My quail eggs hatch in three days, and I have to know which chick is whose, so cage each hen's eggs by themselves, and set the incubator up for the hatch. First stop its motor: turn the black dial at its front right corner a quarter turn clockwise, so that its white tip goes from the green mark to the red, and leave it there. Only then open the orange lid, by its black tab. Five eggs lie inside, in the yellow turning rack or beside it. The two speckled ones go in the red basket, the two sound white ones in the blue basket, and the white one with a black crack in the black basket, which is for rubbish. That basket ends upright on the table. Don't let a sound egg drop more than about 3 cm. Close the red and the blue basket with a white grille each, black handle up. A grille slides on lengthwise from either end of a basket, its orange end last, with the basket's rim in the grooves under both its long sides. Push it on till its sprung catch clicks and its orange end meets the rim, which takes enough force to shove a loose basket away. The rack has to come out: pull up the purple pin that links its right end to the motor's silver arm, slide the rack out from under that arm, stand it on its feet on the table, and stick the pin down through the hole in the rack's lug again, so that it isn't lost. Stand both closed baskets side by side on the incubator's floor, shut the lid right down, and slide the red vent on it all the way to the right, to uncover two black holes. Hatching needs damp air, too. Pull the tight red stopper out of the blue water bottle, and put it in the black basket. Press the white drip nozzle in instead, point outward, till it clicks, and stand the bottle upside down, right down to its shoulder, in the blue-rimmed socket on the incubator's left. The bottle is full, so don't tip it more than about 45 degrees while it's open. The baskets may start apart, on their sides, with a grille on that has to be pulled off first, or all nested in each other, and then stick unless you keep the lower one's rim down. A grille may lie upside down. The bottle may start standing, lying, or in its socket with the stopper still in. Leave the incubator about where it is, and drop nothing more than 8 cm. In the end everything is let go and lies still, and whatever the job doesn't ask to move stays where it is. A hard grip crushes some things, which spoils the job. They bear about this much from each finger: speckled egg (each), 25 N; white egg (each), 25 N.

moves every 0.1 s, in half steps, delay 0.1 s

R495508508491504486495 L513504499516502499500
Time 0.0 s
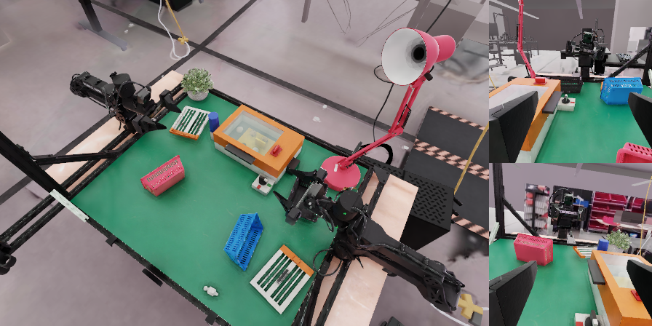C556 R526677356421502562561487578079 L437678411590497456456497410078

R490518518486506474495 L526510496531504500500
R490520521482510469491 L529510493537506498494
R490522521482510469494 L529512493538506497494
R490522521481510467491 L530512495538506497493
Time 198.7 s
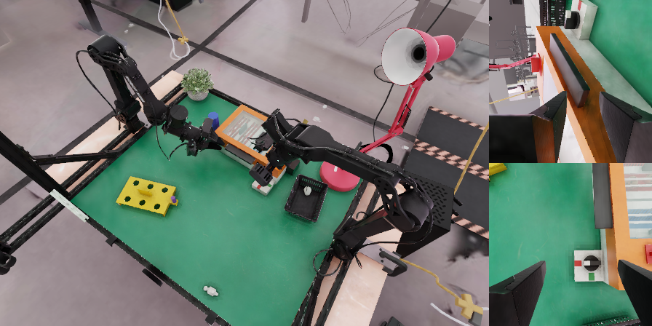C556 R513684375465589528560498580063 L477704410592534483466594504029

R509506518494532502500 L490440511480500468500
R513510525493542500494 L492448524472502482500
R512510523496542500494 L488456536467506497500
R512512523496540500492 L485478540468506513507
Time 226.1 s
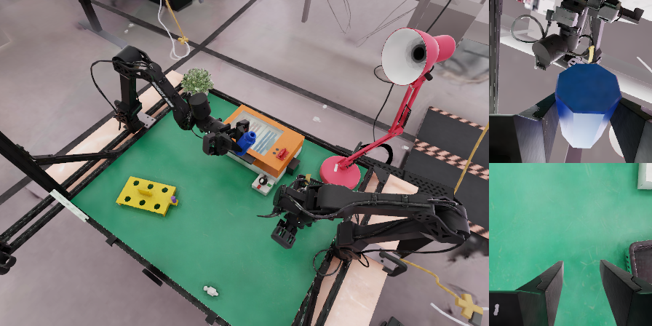C556 R527707335474595518554499584032 L501664379570484430570533563038

R467502467500500504500
R459504457502498503500
R447504446500498504500
R465502468
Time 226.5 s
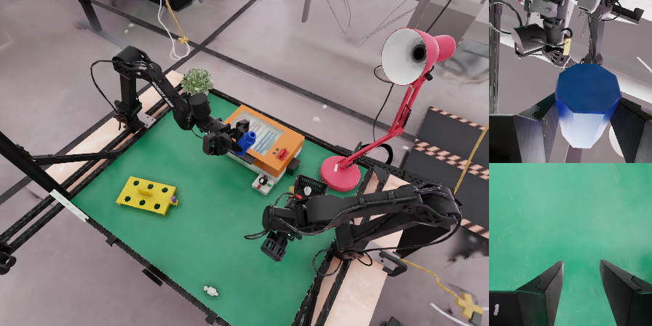C556 R520707327472594519553499585032 L501664379570484430570533563038

R467506467499500503500
R459508457502498503500
R449508445
R467504467
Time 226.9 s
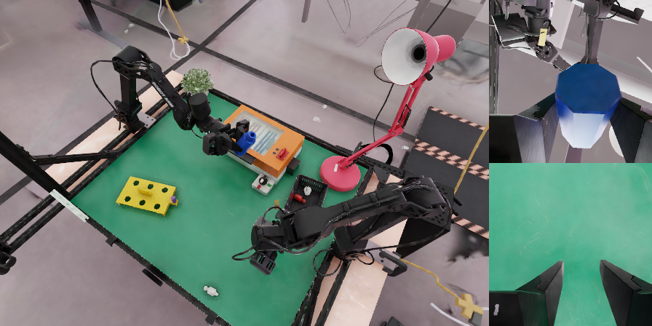C556 R513708320470593519552499586032 L501664379570484430570533563038

R467506467500498504500
R459510457
R447510446500498504500
R468506468
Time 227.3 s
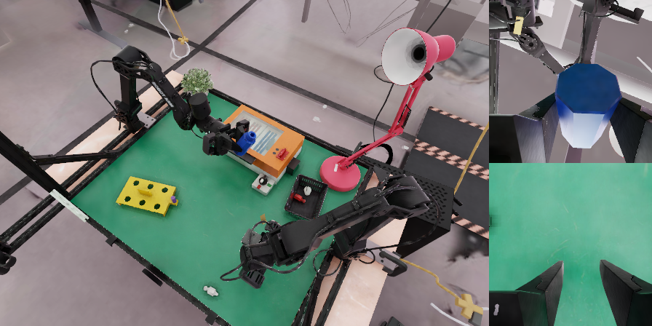C556 R504710311467592520550499586032 L501664379570484430570533563038

R468508468502498503500
R459514457
R449514445502498503500
R470508467
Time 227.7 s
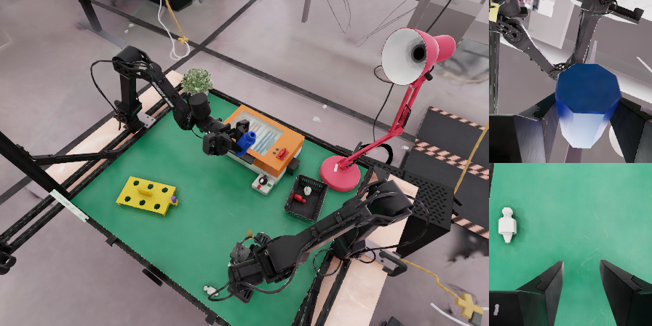C556 R496713303466592521549499587032 L501664379570484430570533563038

R470508467500498504500
R463512460
R458510456500498504500
R467508467
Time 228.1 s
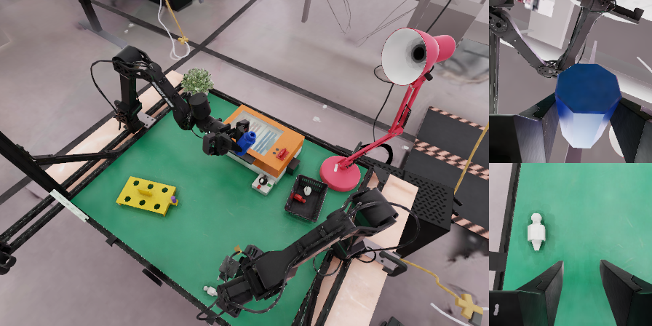C556 R489715296463591521548499588032 L501664379570484430570533563038

R474508474
R479506478
R482506483501498502500
R486504485
